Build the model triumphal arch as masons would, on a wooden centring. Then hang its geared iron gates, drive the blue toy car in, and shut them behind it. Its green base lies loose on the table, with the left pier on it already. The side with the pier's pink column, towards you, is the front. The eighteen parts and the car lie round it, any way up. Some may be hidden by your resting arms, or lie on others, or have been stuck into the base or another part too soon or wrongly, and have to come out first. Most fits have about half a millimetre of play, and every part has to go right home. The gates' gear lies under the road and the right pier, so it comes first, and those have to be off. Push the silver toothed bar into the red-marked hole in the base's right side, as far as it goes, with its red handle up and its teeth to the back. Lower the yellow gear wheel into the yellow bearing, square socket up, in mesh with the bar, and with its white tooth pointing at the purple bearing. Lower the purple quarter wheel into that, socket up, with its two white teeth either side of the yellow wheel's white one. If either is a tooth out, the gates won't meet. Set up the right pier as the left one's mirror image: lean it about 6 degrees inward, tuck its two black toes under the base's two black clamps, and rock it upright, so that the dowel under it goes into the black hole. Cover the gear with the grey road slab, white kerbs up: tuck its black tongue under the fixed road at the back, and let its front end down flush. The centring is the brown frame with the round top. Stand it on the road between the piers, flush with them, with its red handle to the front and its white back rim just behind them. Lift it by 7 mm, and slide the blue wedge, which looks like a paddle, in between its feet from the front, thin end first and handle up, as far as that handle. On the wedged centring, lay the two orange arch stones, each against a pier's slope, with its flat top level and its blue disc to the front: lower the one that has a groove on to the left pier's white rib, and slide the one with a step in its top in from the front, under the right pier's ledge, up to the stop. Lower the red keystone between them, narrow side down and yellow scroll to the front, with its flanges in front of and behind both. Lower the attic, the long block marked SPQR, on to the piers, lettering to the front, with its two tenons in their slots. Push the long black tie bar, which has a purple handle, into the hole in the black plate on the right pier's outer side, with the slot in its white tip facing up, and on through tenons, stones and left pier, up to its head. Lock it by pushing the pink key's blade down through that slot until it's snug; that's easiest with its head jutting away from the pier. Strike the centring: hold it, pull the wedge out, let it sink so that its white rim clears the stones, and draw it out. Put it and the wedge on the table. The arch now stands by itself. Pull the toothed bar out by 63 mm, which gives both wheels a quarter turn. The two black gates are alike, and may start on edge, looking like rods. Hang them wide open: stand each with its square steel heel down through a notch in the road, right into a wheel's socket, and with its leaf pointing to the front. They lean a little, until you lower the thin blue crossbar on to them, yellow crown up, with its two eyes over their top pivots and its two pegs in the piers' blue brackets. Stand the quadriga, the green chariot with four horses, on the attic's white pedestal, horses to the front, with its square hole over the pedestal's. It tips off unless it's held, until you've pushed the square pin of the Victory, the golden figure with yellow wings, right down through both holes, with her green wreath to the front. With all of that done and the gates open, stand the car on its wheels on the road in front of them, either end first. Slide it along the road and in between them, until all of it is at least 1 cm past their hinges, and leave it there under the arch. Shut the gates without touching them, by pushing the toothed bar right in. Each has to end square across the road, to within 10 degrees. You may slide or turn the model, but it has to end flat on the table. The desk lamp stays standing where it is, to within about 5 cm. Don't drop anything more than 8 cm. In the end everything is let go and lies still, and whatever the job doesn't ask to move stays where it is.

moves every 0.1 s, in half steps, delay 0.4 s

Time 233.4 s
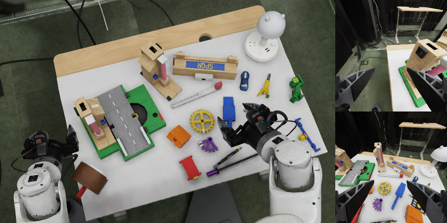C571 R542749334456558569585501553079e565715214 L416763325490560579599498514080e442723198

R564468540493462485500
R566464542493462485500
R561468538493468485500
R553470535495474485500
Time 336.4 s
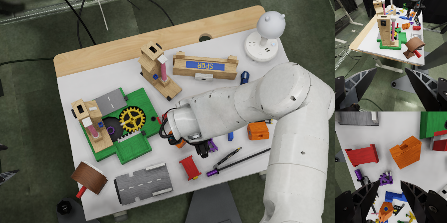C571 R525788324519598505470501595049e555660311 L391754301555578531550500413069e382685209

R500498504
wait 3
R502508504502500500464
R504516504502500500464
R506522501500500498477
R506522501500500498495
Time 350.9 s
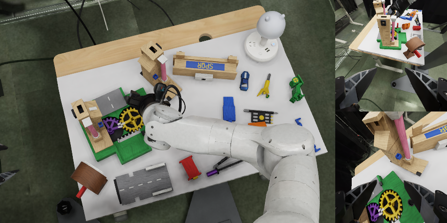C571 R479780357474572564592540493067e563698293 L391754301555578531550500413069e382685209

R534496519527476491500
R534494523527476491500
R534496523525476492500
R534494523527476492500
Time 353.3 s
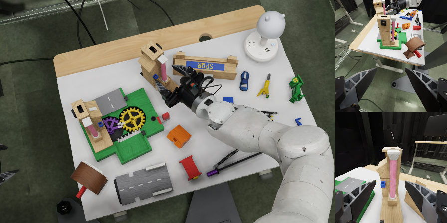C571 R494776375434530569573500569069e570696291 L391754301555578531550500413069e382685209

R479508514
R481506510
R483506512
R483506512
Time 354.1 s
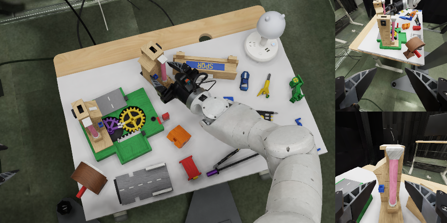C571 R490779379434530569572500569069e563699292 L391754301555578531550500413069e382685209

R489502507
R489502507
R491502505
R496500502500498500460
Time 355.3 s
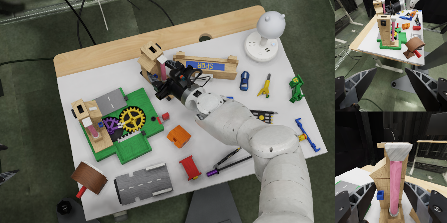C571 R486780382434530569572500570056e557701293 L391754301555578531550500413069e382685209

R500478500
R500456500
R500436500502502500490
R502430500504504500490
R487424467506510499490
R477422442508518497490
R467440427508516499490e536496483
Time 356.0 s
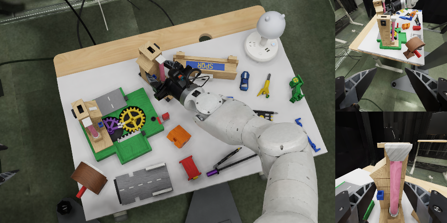C571 R485776381434532568572500569056e561698293 L391754301555578531550500413069e382685209

R470464435508516499490e514514481
R476484437504516500490
R478492452502508500490
R476498462502506500490
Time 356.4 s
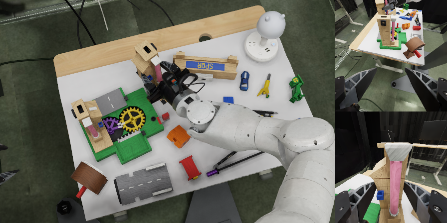C571 R482763373442530576578495562056e571692294 L391754301555578531550500413069e382685209

R483506468504508500490
R477510464502506500490
R481508470502504500490
R482504478502504500490
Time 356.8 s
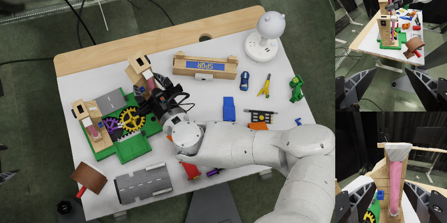C571 R479760363451528582584492553056e572695291 L391754301555578531550500413069e382685209

R486504483
R487502487502502502490
R493500489
R493500491502502500490
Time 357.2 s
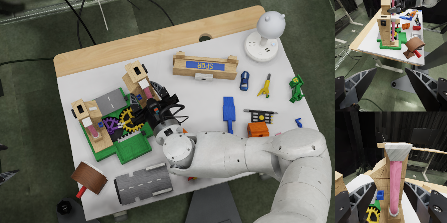C571 R477762357455528585587490549056e569698290 L391754301555578531550500413069e382685209

R491500491
R489500489502502500490
R493498493e495512489
R494498497e499510492
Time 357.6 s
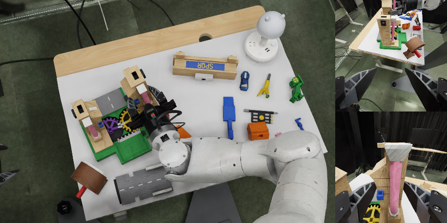C571 R476763354457527586588490547056e567700289 L391754301555578531550500413069e382685209

hold
R496498500
R496496502
R496494502
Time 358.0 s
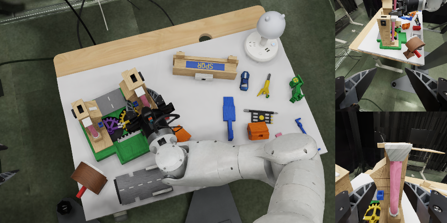C571 R475764353459527587588489545056e566702288 L391754301555578531550500413069e382685209

R498494502
R498496502
R498496502
R498496502
R498494502
R498494502
R498496502
R498496502
R498496502
R498496502
R498510502
R498520502
R500526498
R498516496
R498514498
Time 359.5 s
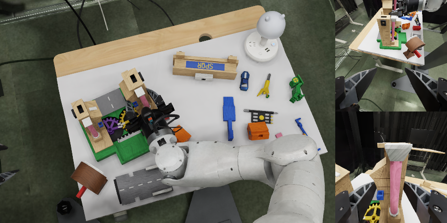C571 R474764353458527587588490546056e566702288 L391754301555578531550500413069e382685209

R500514500
R500516498
R500516496
R498514496
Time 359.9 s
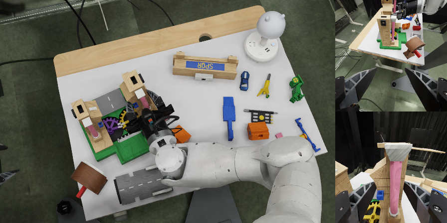C571 R474767353458526587588490545056e564704287 L391754301555578531550500413069e382685209

R498514498
R498510498
R498506498
hold
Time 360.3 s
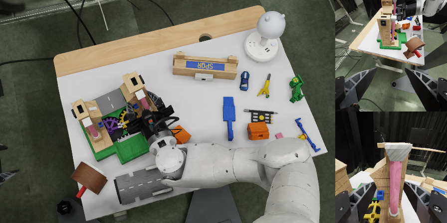C571 R474770353458526587588490545056e563705287 L391754301555578531550500413069e382685209

hold
hold
R500506498
R500512498
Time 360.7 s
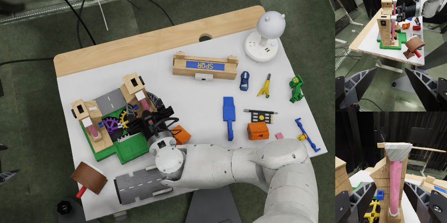C571 R474771353458526587588490545056e562705286 L391754301555578531550500413069e382685209

R496510496
R491506493
R489502493
R490502495
R494502497
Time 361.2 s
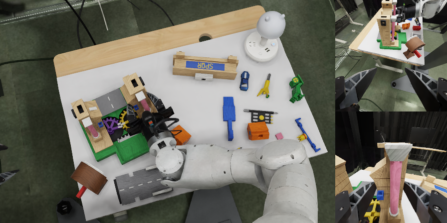C571 R474773353458526587588490546056e561706286 L391754301555578531550500413069e382685209

R494502497500500502490
R498502498499500506490
R502502500497500506490
R504502500495500506490
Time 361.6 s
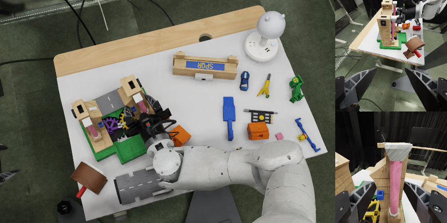C571 R472773352458526587588490546056e560707286 L391754301555578531550500413069e382685209

R506502501495500506490
R506502501495500508490
R506504501495500508490
R506504501497500506490
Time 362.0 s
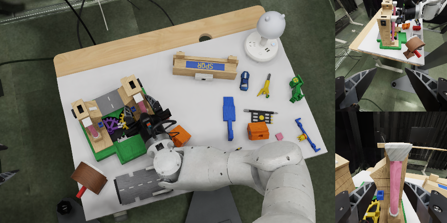C571 R472773352458526587589493546056e560707285 L391754301555578531550500413069e382685209

R506504501497500506490
R504502500
hold
hold
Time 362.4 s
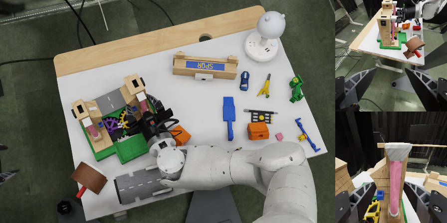C571 R473774353456526586589498545056e561707285 L391754301555578531550500413069e382685209

hold
R500502498498500500514
R500502498498500500513
R500502500500500500511
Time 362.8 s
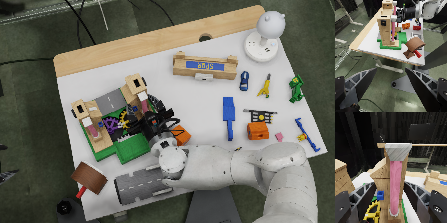C571 R474774353456525586589501545056e562707285 L391754301555578531550500413069e382685209

R504504500
R504504500
R502504500
R502504498
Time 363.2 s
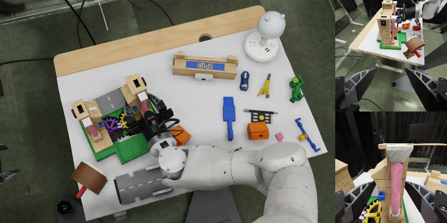C571 R473773352455526586589501546067e562707285 L391754301555578531550500413069e382685209

R502504498
R502504498
R502504498
R502504498
R502504500
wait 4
R507496485
R515492471
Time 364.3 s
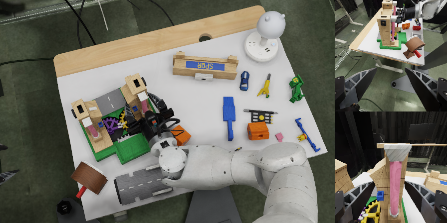C571 R474774353456525586589501545067e562707285 L391754301555578531550500413069e382685209

R527490452498496496500
R536490441497492492500
R530494459497494494500
R522502476495486487500
R516506475492476479500
R518506478490474475494e546466502
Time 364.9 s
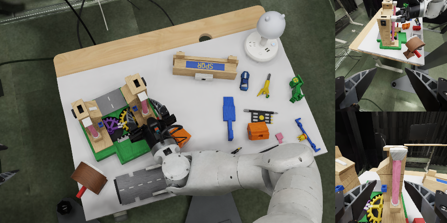C571 R477772343453527584587500548067e567705284 L391754301555578531550500413069e382685209

R518502482492474475494e544466502
R518504478492474477494
R518506476492472477500
R518502480492472477495
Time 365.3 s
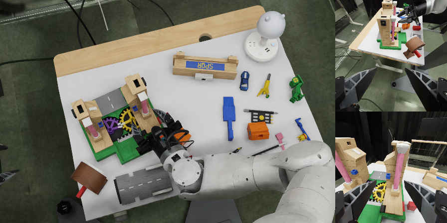C571 R479773337447537576580493559066e574700284 L391754301555578531550500413069e382685209

R518502482492474477500
R516500481492474477500
R514502481492472477500
R514500481492472477495
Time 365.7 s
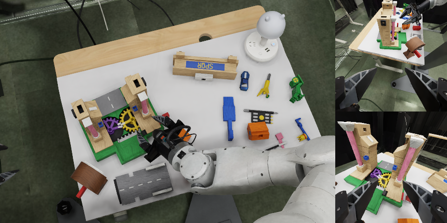C571 R482776330440554559562485577058e581693286 L391754301555578531550500413069e382685209

R514500481492472475495
R512500481492472477495
R510500483494472477500e501482510
R510500481494472477500e497486510
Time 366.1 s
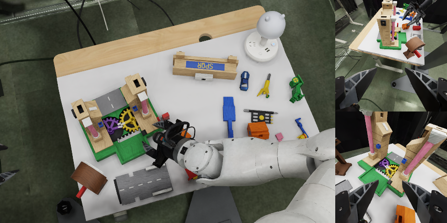C571 R484778325439566544544482588056e584687288 L391754301555578531550500413069e382685209

R508502477492472479500
R508502477490472477500
R508502479492472477500
R504500482494472477500
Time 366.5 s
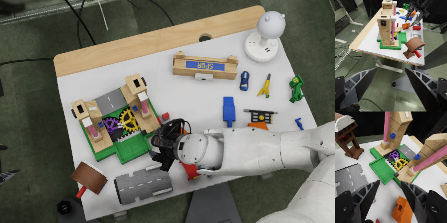C571 R487780318446581525519483597050e584682291 L391754301555578531550500413069e382685209

R506502480492472477500
R502502480492470479500
R504504480494472479500
R499500492497482488500
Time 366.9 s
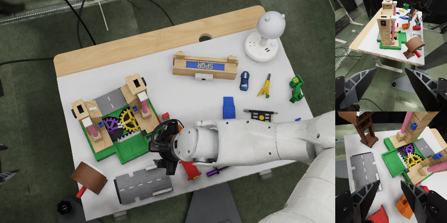C571 R490782312456589510499489599050e581680295 L391754301555578531550500413069e382685209

R494506497499490494500
R496514500498494496500
R496516496498496496500
R496512496500496496500
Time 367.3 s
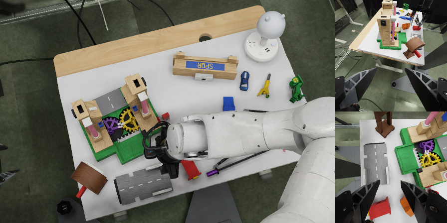C571 R491783307470595496478497597050e574677300 L391754301555578531550500413069e382685209

R499512494
R499512494498496498500
R499512494498496498500
R498510496498496496500
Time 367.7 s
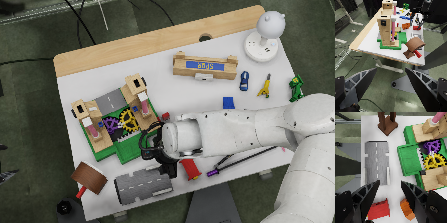C571 R491785307473596495475498597050e571678302 L391754301555578531550500413069e382685209

R498506496
Re500506496
hold
hold
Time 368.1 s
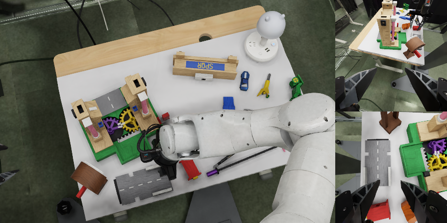C571 R491788305475597493473499596050e569679302 L391754301555578531550500413069e382685209

R504500500
R504500502
hold
hold
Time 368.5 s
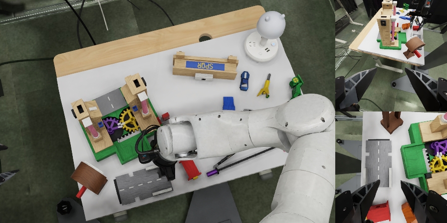C571 R490788305476597493472500596050e568680302 L391754301555578531550500413069e382685209

hold
R496510500500500500471
R492522499500500500471
R488528495500498502484
R486528495
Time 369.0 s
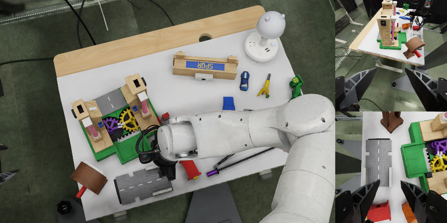C571 R490788305476597493472500596050e568680302 L391754301555578531550500413069e382685209

R492518495
R492516495
R492516497
R492516497
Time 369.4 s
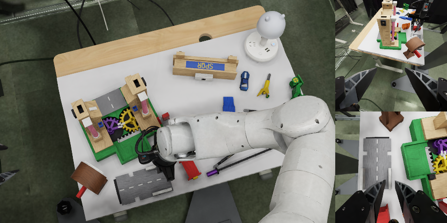C571 R489792305475597493472500596022e566682302 L391754301555578531550500413069e382685209

R494514497
R496510498
R496510498
R494510497
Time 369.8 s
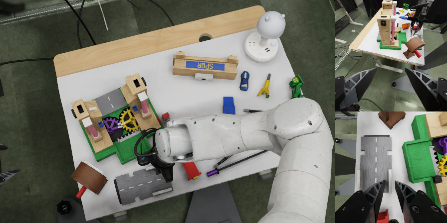C571 R488796305475597493472500596022e564684302 L391754301555578531550500413069e382685209

R494512497
R494508497
R496504498502500500478
R496500500502500500478
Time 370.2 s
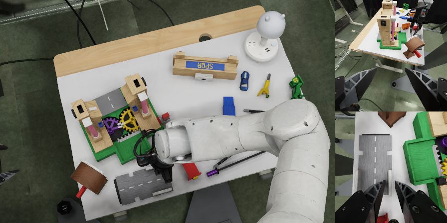C571 R488798305475597493472500596022e563685301 L391754301555578531550500413069e382685209

R496500498500500500490
R498500498500500500493
R498500498500500500493
R498500498500500500493
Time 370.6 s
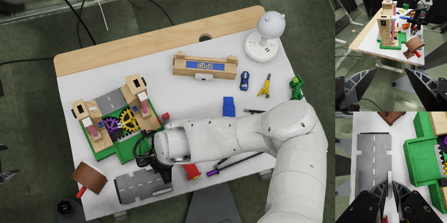C571 R488799305475597493472500596009e562686301 L391754301555578531550500413069e382685209

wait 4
R498478500
R498456500
R504444500500508500493
R510444497500516500493
R519464488500528500493
R526482482500536500493
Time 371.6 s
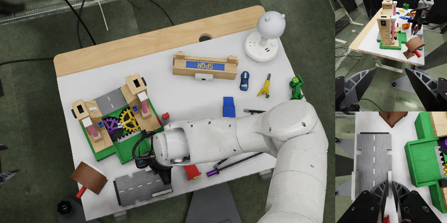C571 R487797303476597493472500596008e563685301 L391754301555578531550500413069e382685209

R531494471496538498493
R529496469496538498493
R525494474498538498493
R523496474496538498493
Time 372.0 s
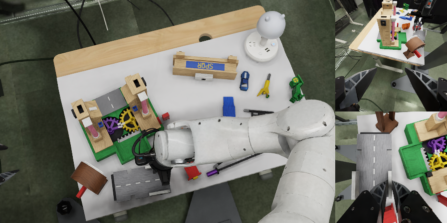C571 R489787302475597498486499599008e570683299 L391754301555578531550500413069e382685209

R516496479496536500493e518516476
R514496483496536500493e512510483
R506492499498538498493
R500492504498538498493
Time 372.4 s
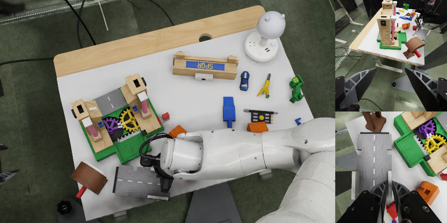C571 R493785299477597504514499599008e577689292 L391754301555578531550500413069e382685209

R492494503498536500493
R487492505498536500493e484510504
R481492514498538500493e477506514
R477488530500536500493
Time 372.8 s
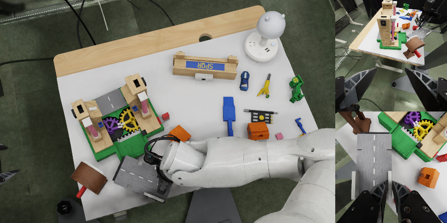C571 R495784298481598510544500590008e579692288 L391754301555578531550500413069e382685209

R470486537500536500493
R469490535500538498493
R464490537500538500493
R462490537498536500493
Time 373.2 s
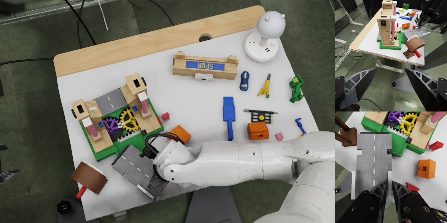C571 R493783300484598512564501577008e577695288 L391754301555578531550500413069e382685209

R464498541500530500493
R464506543500524500493
R472516538500514500493
R475520536
